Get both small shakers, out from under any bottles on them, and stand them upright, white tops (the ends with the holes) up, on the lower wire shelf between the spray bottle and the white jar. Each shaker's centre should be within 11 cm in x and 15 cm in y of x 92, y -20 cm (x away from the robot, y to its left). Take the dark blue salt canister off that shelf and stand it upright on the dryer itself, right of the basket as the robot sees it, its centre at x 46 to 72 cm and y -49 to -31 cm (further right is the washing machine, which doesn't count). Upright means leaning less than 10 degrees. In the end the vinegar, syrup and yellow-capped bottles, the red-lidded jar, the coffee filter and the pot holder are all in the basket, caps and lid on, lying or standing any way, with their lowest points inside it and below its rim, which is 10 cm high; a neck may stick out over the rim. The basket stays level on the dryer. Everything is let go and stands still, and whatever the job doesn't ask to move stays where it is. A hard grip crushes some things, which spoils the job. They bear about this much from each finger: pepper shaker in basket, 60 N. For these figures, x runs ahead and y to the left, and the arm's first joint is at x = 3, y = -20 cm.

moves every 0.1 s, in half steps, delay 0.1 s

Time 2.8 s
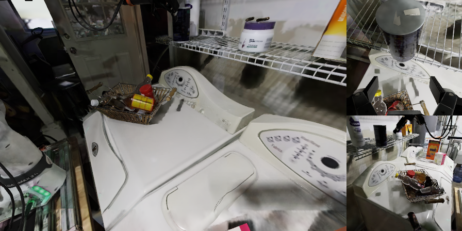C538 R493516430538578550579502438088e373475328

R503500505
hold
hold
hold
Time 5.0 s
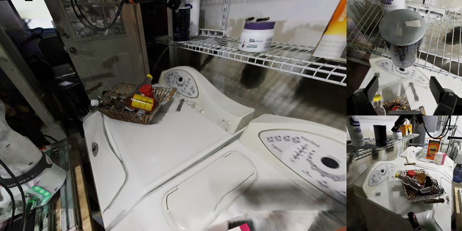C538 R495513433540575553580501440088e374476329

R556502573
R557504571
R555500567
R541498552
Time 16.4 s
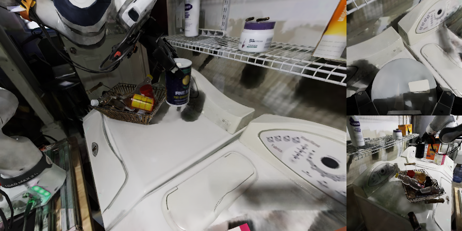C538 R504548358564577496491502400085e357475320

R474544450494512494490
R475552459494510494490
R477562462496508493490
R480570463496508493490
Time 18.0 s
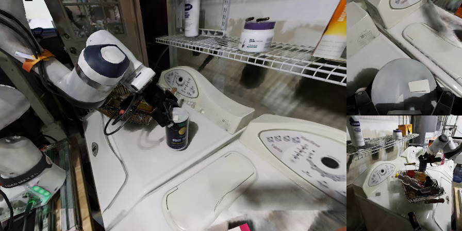C538 R501586344564575484476500403085e373475326

R489516509
R489516509
R487518510
R487520510
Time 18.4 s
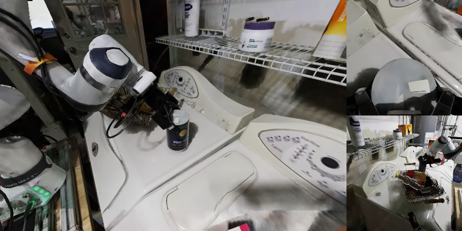C538 R502588344564575484476500403085e375476326

R486516508
R486510508
R486506508
R486502508
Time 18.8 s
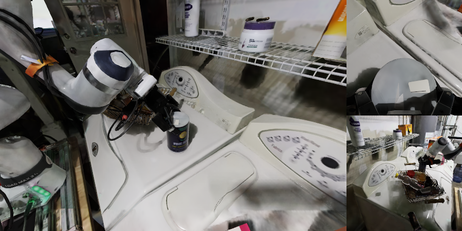C538 R502590344564575484476500403085e377476326

R486502508
R485502507
R485500507
R488500503
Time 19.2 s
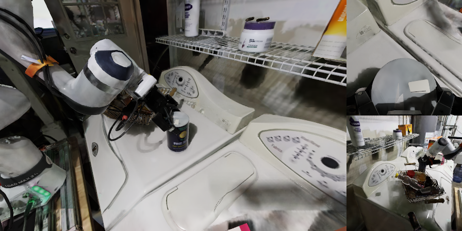C538 R502590345565575485477500403085e377476326

R488500500
R489498497
R491498496
R492498498
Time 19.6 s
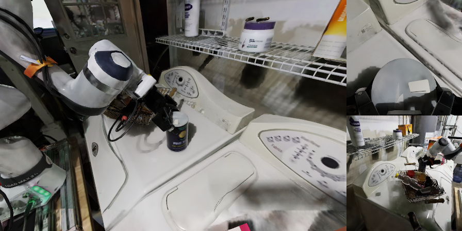C538 R501591345565575486479500402085e377476326

R495498499
R496498498
hold
hold
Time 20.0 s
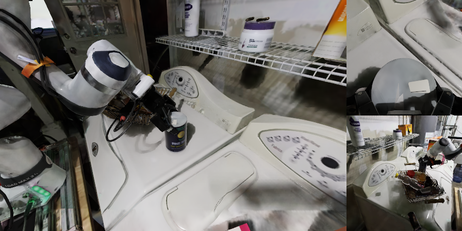C538 R500591345565575486479500402085e376476326

hold
R503498501
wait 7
R503498501500502500514
hold
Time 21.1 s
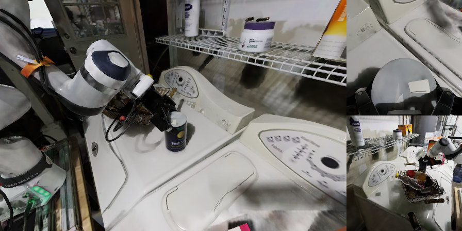C538 R500590345565575486479500402085e376476327

hold
hold
R497510499
R496516500
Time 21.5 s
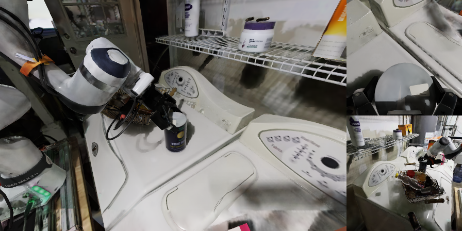C538 R501588345566573485479500402088e375476327

R496516500
R496516500
R496516500
R496512500
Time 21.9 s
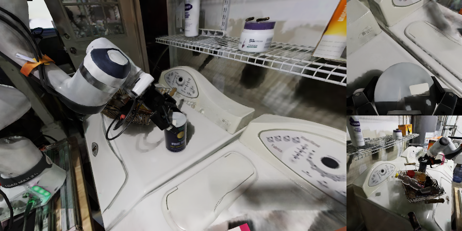C538 R501589345566574485478500403088e375476327

R498508501
R492482502
R486460504
R467418508
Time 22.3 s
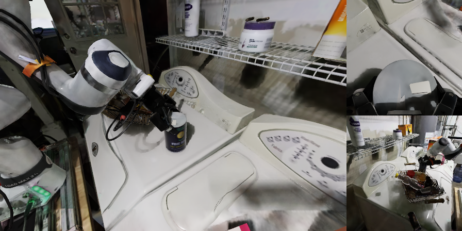C538 R500590345564575485477500403088e374476327

R452382510
R429364529496496500500
R410364548495496503500
R403398564494494509500
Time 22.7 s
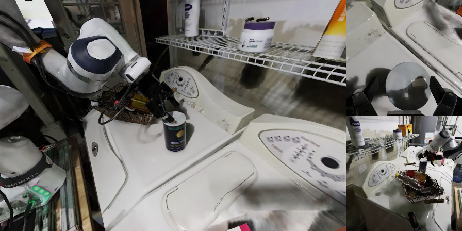C538 R496578349562577485477500403088e363475327

R409432567495494510500
R422460564495494515500
R450476542497496511500
R459480544496496512500
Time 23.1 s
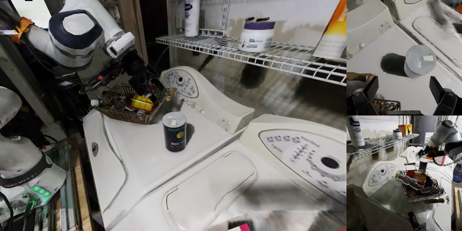C538 R483568361557581485479497402088e348476323

R461478552496496512500
R458474565495496515500
R469472556496498509500
R471472560496498509500
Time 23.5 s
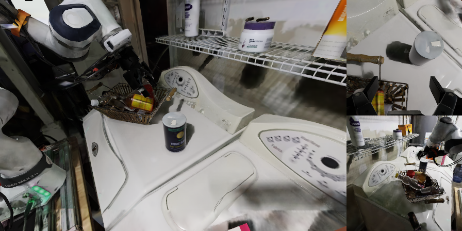C538 R475568369550585484480494402088e346477321

R468474564496498512500
R465476573497498514500
R476478561497498511500
R478484565497498514500
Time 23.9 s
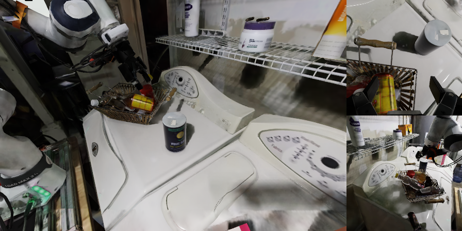C538 R467566379544588483482491402088e347477321

R479488569498500515500
R474490581497502518500
R485488568497502514500
R485492572497504514500
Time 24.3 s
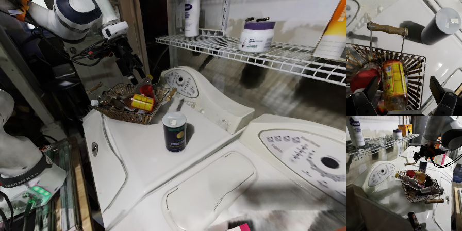C538 R461566389537591482484488402088e350476323

R486496577498506515500
R480498587499508517500
R491496573498508513500
R493498577499508514500
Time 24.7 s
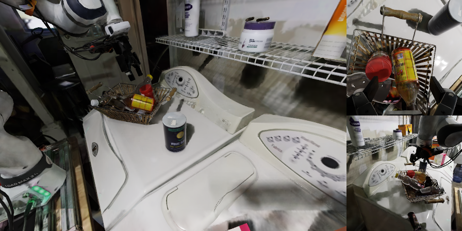C538 R455567399529594480484484402088e356475327

R492502580499510514500
R487506590499512517500
R495504576499510514500
R497506579499512514500
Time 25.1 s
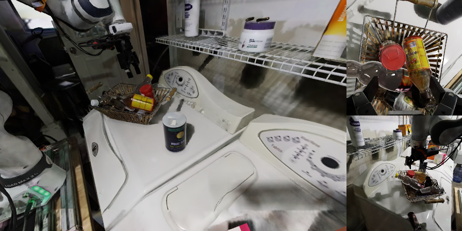C538 R450568409521595478484482403088e364475332

R498510581498514515500
R494512590499514517500
R500508577499512514500
R502512581499514514500
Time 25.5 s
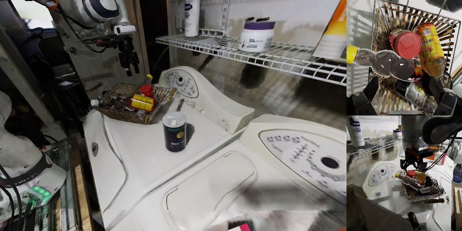C538 R446571420512596476482478404088e374477339

R502516585499516517500
R499518594497518518500
R504514580499514514500
R506518583499516514500
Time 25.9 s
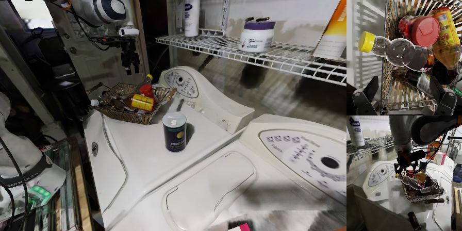C538 R442574431502597474480475405088e384481346

R505520586498516515500
R503520594497518518500
R508516579499516514500
R509520584499518514500
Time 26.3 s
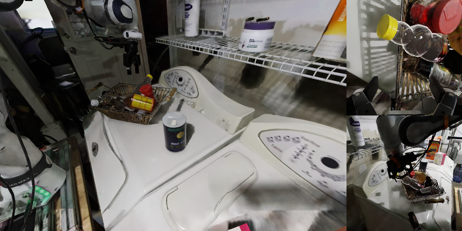C538 R438578442492596473479472406088e392487355

R508520586498518515500
R503522594497520518500
R510518578498516513500
R509538569498516513500
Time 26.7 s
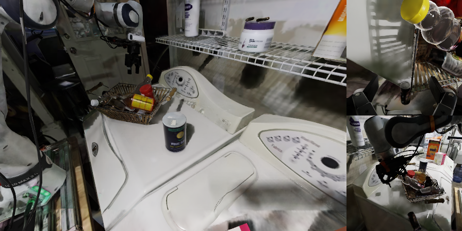C538 R435581453482594472477468408088e399496364

R507552559497516511500
R505556551499516510500
R508558533499514505500
R514550515498512501500
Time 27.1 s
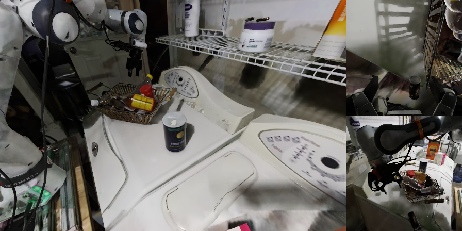C538 R431589460474592471477465409088e404505371

R518540503501512497500
R523532503503510493500
R524526502505510492500
R522524498503510493500
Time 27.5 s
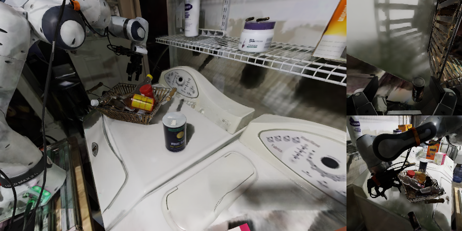C538 R429596461471591470477463410088e405508373

R524522497503510493500
R526520496502510492500
R526520496504510491500
R526520496504510491500
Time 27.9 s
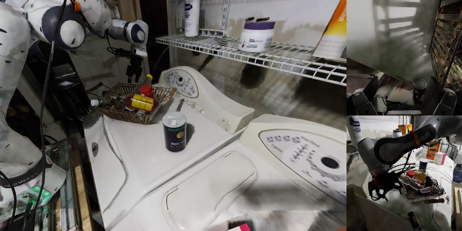C538 R428599460471591470477463410088e405508373

R526514496504510491500
R528508497504508491500
R529502498505508492500
R531500497505508492500
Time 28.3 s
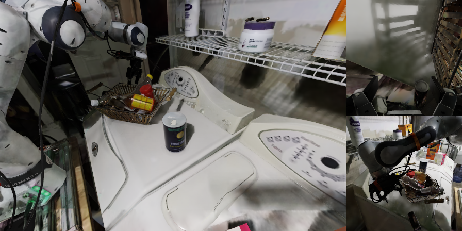C538 R427601460471591470477463410088e405508373

R531498497505508492500
R531498497505508492500
R526496496503508493500
R516496495501506495500
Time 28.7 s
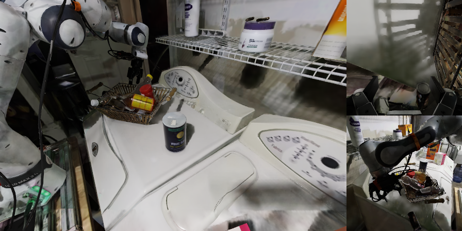C538 R430602460472592472474464410088e405507373

R507496496
hold
hold
hold
